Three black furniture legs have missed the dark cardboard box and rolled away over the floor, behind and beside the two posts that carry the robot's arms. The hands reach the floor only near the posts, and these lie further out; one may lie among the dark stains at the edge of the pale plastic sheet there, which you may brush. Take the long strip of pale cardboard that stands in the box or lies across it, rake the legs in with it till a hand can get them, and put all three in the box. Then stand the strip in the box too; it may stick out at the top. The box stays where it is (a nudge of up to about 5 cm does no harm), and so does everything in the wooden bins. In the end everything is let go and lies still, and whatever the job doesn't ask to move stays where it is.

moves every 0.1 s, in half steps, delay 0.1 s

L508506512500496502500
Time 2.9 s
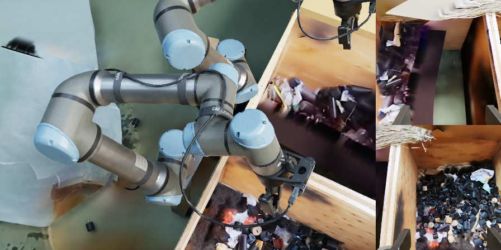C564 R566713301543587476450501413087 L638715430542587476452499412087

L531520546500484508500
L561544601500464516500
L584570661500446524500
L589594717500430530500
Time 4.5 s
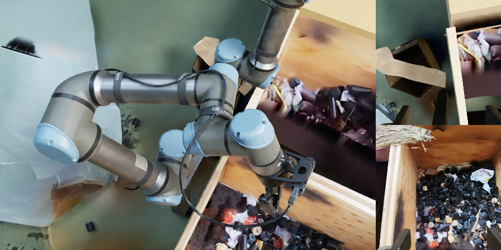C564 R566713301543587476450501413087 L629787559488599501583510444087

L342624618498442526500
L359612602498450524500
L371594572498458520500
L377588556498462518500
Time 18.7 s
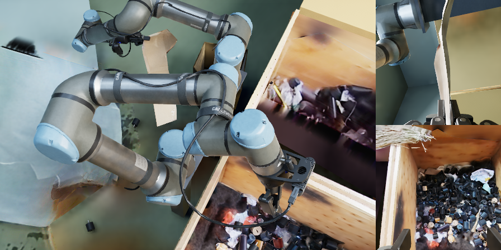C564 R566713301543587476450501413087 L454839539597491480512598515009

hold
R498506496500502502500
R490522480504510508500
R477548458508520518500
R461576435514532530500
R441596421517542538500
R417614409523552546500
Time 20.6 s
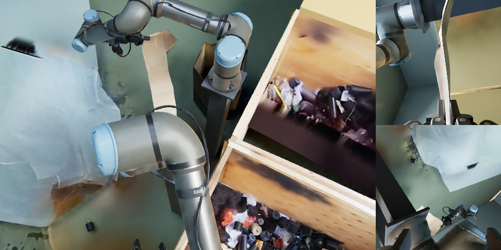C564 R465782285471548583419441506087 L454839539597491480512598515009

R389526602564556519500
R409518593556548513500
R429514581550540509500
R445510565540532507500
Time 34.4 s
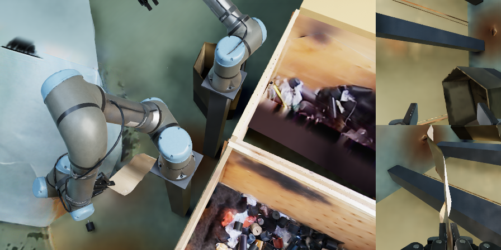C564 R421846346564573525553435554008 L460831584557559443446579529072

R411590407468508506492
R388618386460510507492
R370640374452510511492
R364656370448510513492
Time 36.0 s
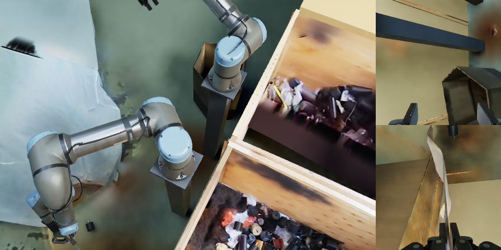C564 R365919293539575447567516573008 L460831584557559443446579529072

R502504502
R502504502
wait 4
R500504500
R500510498
R500520498
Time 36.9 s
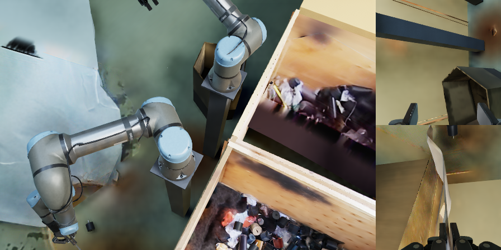C564 R365920294540575447567515573008 L460831584557559443446579529072

R500528498502502498492
R500526498
R500526498
R500528500
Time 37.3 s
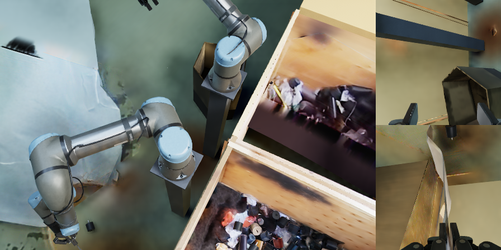C564 R365924293540575448568514572008 L460831584557559443446579529072

R500534498502502500492
R500530498
R502530502502502498492
R504528506502502496492
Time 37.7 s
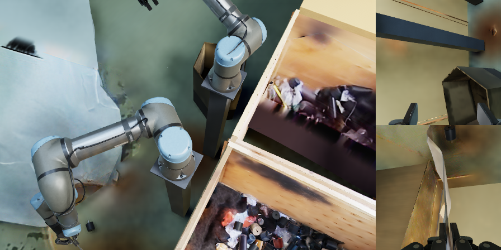C564 R365930293539576448569514571008 L460831584557559443446579529072

R506530508
R510522514504502496492
R514516522506500496492
R518510528508500496492
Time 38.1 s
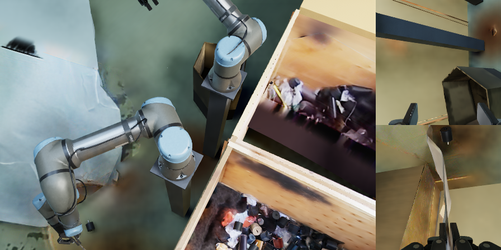C564 R366935295541576449570511571008 L460831584557559443446579529072

R512506518
R510500518
R508496520502502500492
R514494528
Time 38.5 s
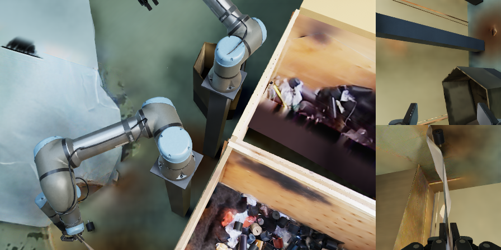C564 R369936299542576451570507571008 L460831584557559443446579529072

R512494526504500498492
R512492526
R514494526504500498492
R514494526
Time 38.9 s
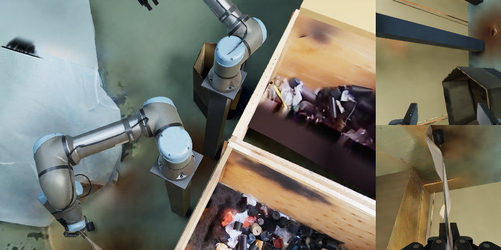C564 R372936304543577452570505571008 L460831584557559443446579529072

R514494526
R514494526502500500492
R514494526
R510494522
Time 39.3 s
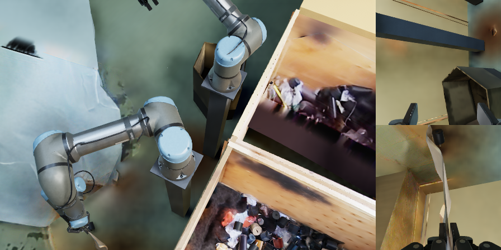C564 R376935309543577453570503571008 L460831584557559443446579529072

R510494524502500500492
R512494524
R514496528504500498492
R514496526
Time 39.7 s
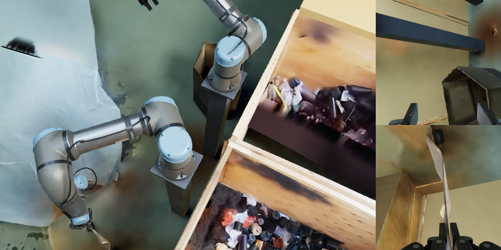C564 R379935314544577454570502571008 L460831584557559443446579529072

R514494526
R512494522
R510494524502500500492
R510496524
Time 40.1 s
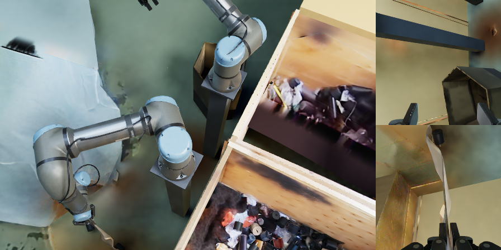C564 R382935318545577455570500571008 L460831584557559443446579529072

R514494528504500498492
R516496528
R514494528
R512496524
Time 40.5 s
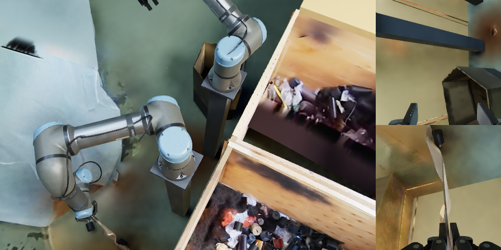C564 R385935323546578457570498571008 L460831584557559443446579529072

R510496522502500500492
R512496524
R514496526504500500492
R514494528
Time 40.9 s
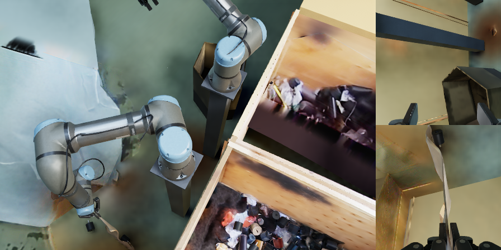C564 R388935328546578457570497571008 L460831584557559443446579529072

R514496526502498500492
R512496524
R512496524502500498492
R512496526
